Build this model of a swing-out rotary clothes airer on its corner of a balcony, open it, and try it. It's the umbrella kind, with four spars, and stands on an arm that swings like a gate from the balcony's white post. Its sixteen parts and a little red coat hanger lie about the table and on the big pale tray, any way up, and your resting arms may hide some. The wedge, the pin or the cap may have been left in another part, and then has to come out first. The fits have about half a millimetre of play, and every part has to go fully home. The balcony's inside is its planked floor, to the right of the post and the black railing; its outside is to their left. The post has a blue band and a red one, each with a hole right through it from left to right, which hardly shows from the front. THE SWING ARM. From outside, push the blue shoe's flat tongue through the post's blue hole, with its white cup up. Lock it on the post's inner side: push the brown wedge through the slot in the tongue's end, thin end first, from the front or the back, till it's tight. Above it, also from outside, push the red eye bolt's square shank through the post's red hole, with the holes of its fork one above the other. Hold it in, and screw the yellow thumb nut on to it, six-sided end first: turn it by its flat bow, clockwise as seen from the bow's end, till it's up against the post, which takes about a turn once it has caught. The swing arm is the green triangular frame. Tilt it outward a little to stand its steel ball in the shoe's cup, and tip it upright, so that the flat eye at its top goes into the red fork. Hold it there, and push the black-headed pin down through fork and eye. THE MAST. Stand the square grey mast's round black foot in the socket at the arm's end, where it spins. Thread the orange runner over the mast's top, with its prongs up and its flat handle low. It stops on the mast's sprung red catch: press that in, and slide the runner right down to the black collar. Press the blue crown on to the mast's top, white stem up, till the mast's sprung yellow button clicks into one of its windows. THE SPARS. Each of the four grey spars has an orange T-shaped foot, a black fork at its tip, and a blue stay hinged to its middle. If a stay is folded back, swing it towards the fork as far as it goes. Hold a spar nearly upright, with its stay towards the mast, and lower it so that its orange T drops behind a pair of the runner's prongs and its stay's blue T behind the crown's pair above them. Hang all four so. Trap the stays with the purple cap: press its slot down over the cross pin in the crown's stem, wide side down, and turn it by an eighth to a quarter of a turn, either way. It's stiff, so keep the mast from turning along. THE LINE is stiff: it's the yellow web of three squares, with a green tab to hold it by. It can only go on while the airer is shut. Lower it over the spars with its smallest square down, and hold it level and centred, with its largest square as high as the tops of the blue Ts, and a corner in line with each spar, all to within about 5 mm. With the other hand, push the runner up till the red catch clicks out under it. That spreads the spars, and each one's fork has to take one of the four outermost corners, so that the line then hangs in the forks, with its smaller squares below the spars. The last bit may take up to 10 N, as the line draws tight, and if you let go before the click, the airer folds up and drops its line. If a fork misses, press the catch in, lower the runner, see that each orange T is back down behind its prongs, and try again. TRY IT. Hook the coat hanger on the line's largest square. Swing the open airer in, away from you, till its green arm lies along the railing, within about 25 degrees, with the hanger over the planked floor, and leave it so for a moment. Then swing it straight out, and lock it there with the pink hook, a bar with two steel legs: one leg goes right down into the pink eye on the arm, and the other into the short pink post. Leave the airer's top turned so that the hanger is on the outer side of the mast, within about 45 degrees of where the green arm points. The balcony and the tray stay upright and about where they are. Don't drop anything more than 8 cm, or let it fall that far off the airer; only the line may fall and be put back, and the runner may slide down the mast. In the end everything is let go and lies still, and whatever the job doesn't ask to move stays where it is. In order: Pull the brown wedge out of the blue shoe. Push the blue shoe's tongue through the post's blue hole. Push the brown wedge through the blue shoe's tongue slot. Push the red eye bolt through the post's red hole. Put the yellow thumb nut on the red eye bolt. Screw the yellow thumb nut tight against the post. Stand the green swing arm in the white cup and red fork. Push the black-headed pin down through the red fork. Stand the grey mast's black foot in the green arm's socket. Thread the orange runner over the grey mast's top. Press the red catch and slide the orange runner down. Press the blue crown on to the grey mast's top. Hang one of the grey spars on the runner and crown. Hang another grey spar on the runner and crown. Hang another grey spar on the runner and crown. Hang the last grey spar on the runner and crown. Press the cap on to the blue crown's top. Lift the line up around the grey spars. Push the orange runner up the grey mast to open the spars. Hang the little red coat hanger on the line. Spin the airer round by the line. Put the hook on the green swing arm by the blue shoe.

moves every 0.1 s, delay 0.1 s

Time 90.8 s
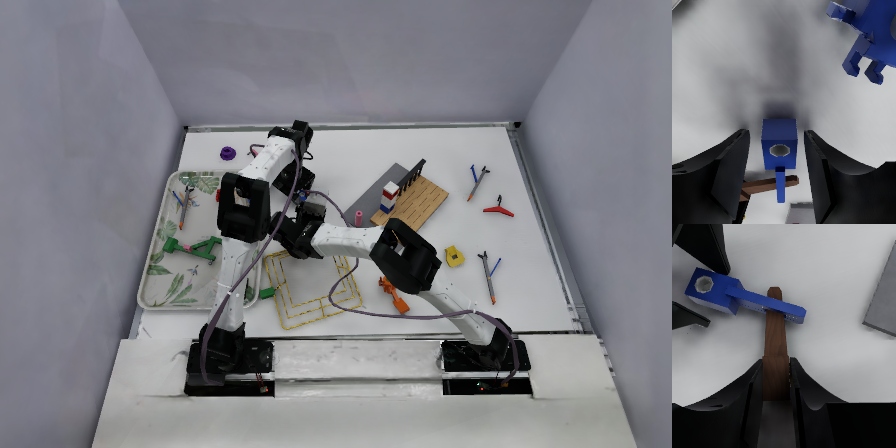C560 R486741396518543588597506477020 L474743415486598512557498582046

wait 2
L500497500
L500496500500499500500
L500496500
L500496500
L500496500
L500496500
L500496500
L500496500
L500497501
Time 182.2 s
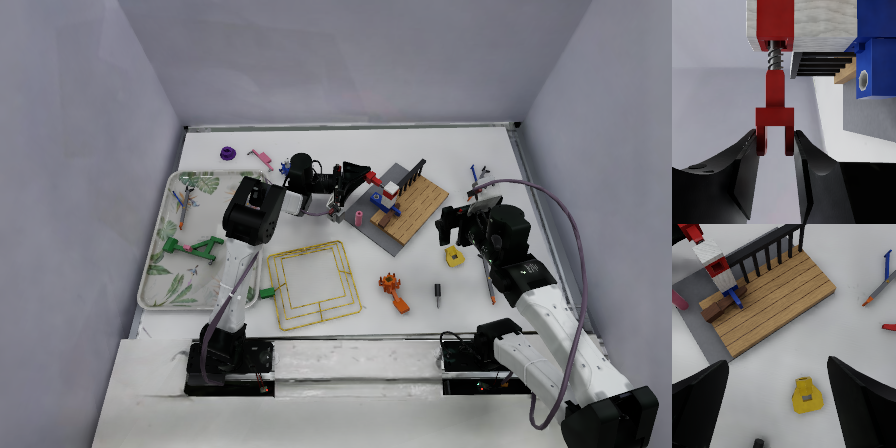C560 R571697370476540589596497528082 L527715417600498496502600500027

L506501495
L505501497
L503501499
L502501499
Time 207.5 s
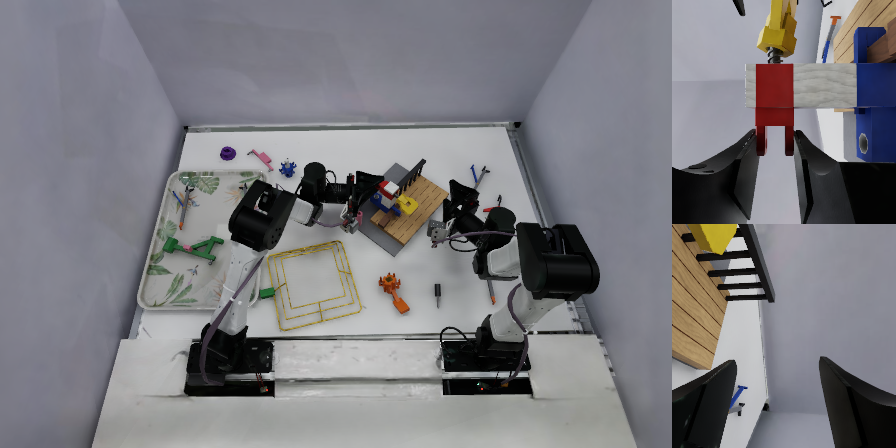C560 R575713400441514580499401516069 L536715409600498496502600501027

R472501484508489496500 L502500499
R477498486508491497500 L502500499
R482497486507493497500 L502500499
R482500485506493498500 L502501499
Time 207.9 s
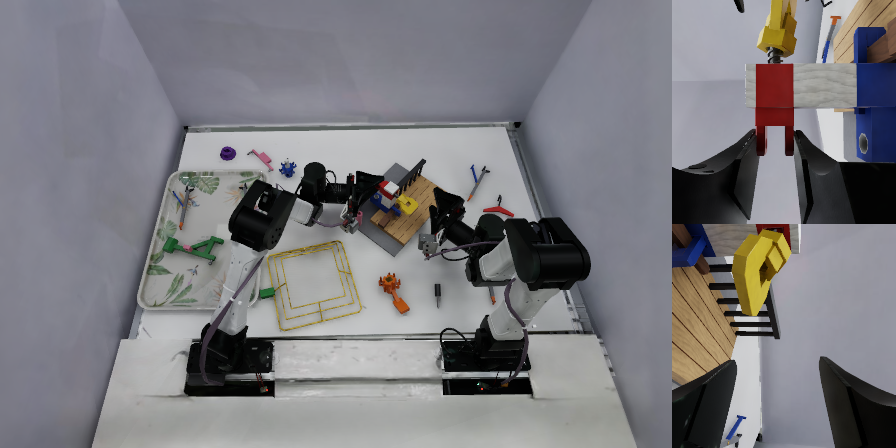C560 R565714395432512573494401511069 L536715409600498496502600501027

R484502485505493498500 L502500499
R488502488504495498500 L502500499
R490501489504496498500 L502500499
R490500490504496499500 L502500499
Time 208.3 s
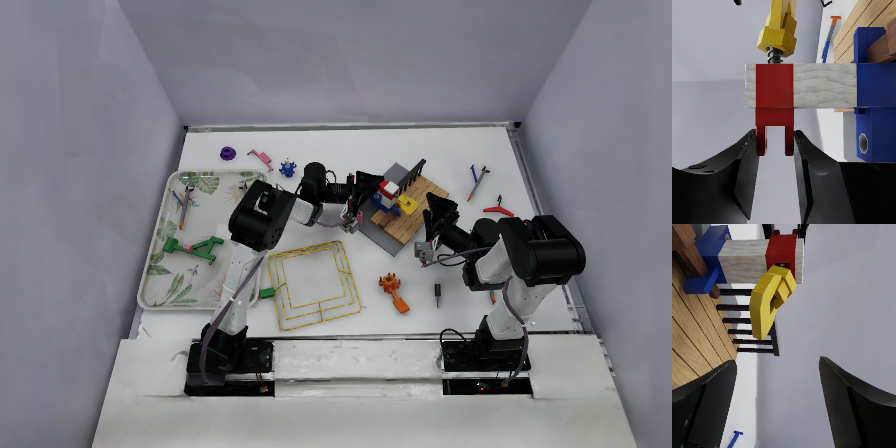C560 R561715392428511568492401508069 L536715409600498496502600501027

R491501491504497499500 L502501499
R491502491503497499500 L502501499
R492502491503497499500 L502500499
R494500493503498499500 L502500499
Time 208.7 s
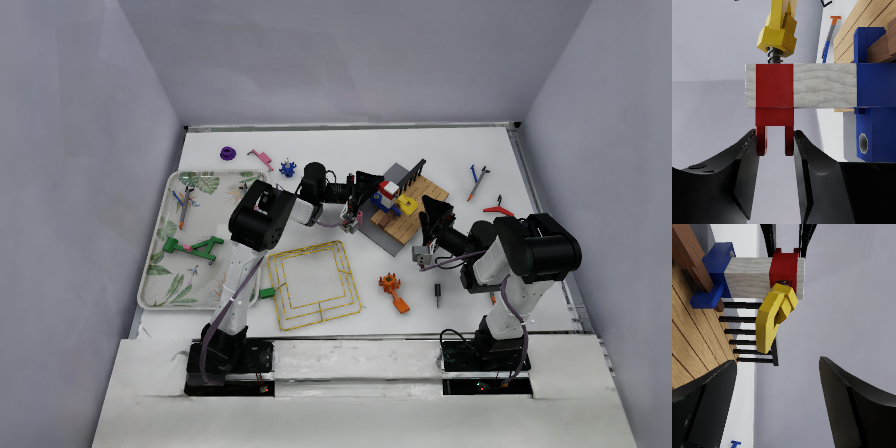C560 R558715390425510565491401506069 L536715409600498496502600501027

R497500495 L502501499
R499501495 L502501499
R499501496 L502500499
R500500496 L502501499
R500501496 L502500499
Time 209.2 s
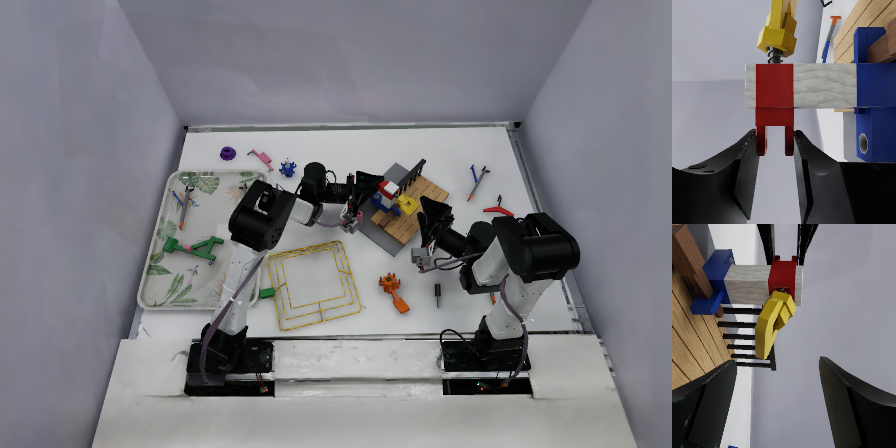C560 R557715390424510565491400504069 L536715409600498496502600501027

R500501496 L502501499
R500501498 L502500499
L502501499
L502500499
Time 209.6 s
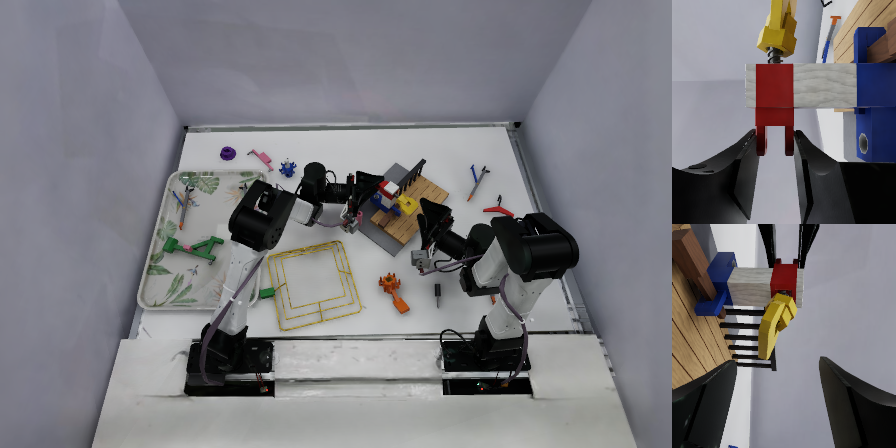C560 R557715388424509564491401504069 L536715409600498496502600501027

L502500499
L502500499
L502500499
L502500499
R497500505 L502500499
R494499507 L502501499
R492498510 L502500499
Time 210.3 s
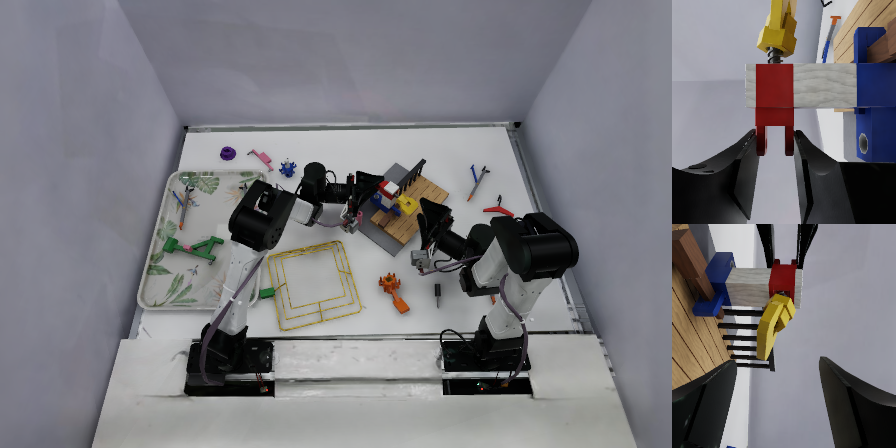C560 R556715388424509564491400503069 L536715409600498496502600501027

R494498512 L502500499
R495499514 L502500499
R495501513 L502500499
R494503512 L502500499
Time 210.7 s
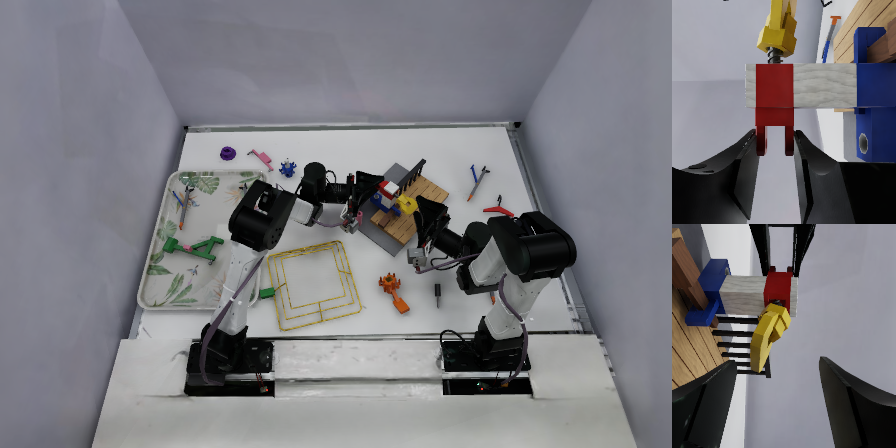C560 R554714390423508564490400502069 L536715409600498496502600501027

R494503512498502501500 L502500499
R496502511 L502500499
R498501509 L502500499
R500499508 L502500499
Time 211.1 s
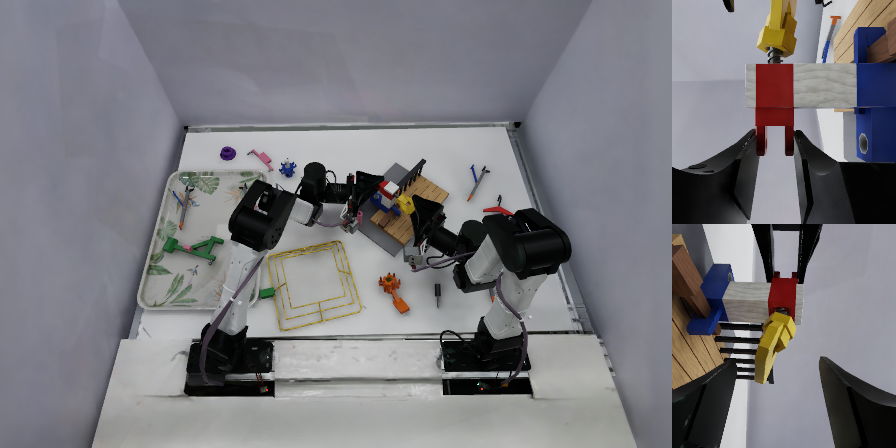C560 R552716391424509564490401502069 L536715409600498496502600501027

R501497507 L502501499
R500497507 L502500499
R500497507 L502500499
R500498506 L502500499
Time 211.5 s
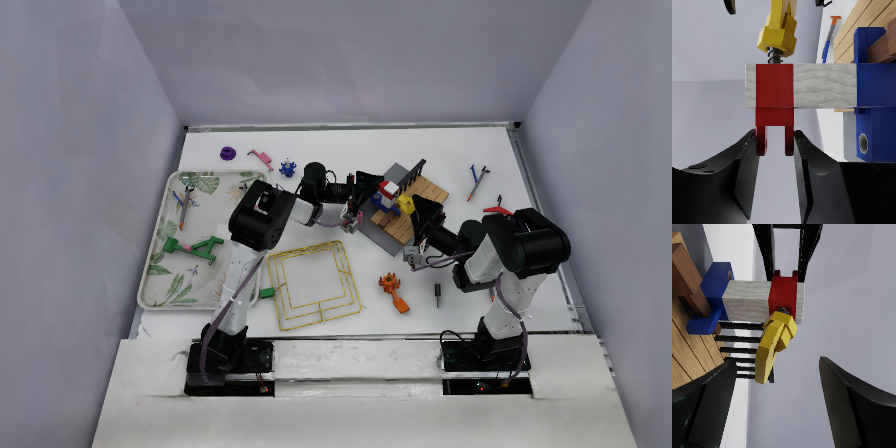C560 R552715392424509565490401502069 L536715409600498496502600501027

R500500504 L502500499
R500502501 L502501499
L502501499
L502500499
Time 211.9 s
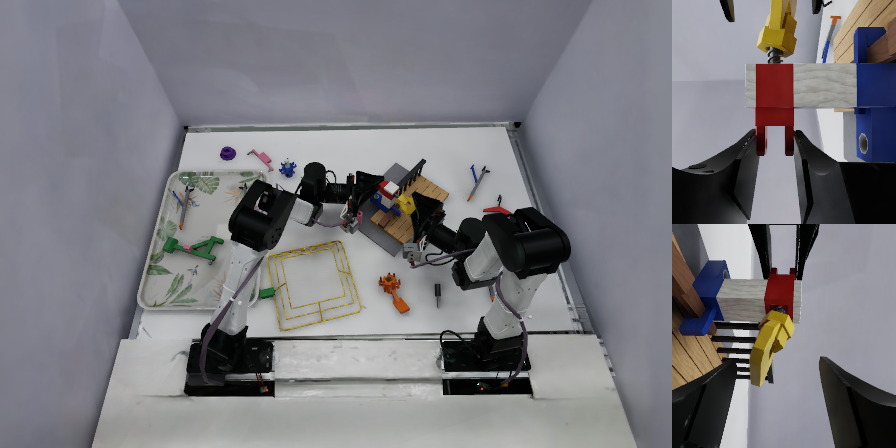C560 R552715393425509565491400503069 L536715409600498496502600501027

L502500499
L502500499
L502501499
R500499500500499500460 L502501499
R500499500500500500460 L502500499
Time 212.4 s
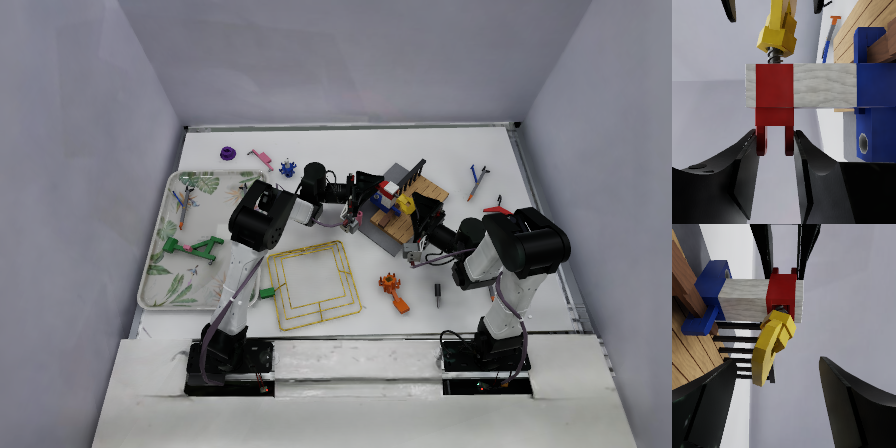C560 R552715393425509565491400504063 L536715409600498496502600501027

R500499500500500500460 L502500499
R501498500501500500469 L502500499
R500498500501500500474 L502501499
R500498500501500500490 L502501499
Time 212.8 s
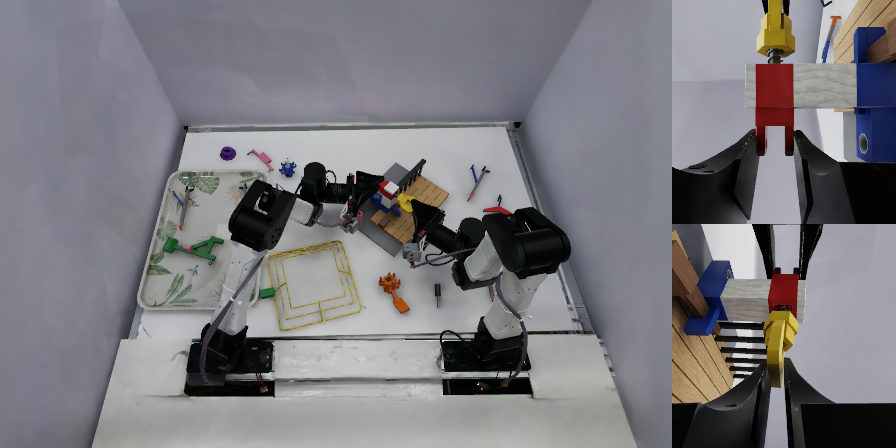C560 R552715393425509565491400504009 L536715409600498496502600500027

R501501499499500500493 L502500499
R500501499500500500493 L502500499
R500501499500500500493 L502500499
L502500499
L502500499
L502500499
L502500499
L502500499
L502500499
L502500499
L502500499
L502500499
L502500499
L502500499
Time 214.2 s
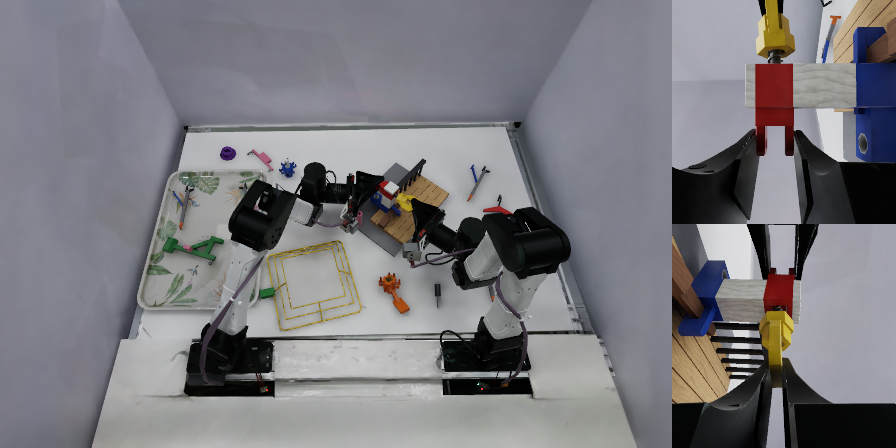C560 R552715393424508565491400503008 L536715409600498496502600500027

L502500499
L502500499
R498501501 L502500498
R495501504500501500493 L503500498
R495501504 L503500498
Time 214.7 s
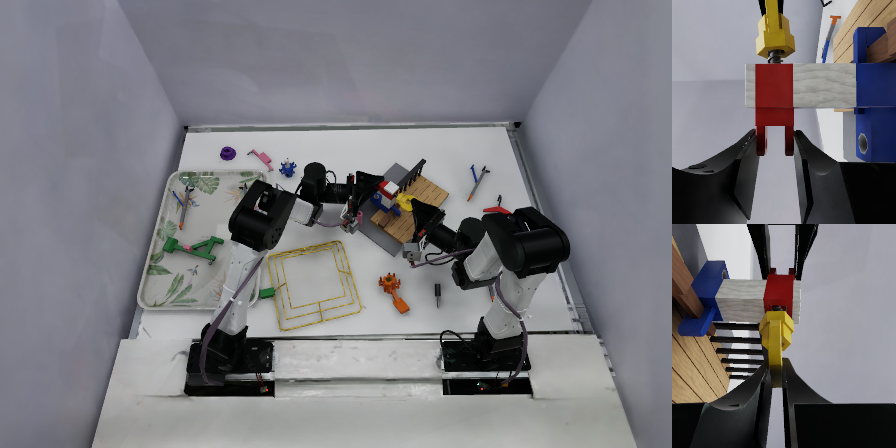C560 R552715393425508565491400503008 L536715409600498496502600500027

R496501504 L503500498
R497500503488501513493 L503500498
R496499503476502525493 L503500498
R497500503465503535493 L503500498
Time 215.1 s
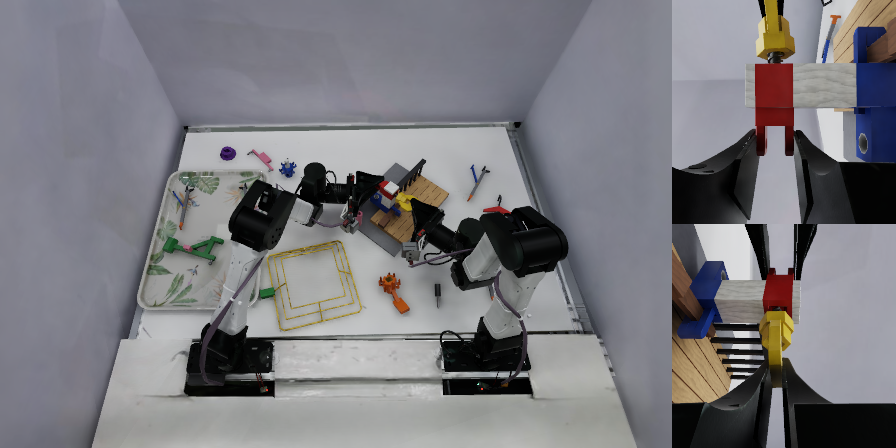C560 R552715393425507566496400506008 L536715409600498497502600501027

R497501504459503541493 L503500498
R496501504456502544493 L503500498
R497501504454502545493 L503500498
R497500504453501545493 L503500498
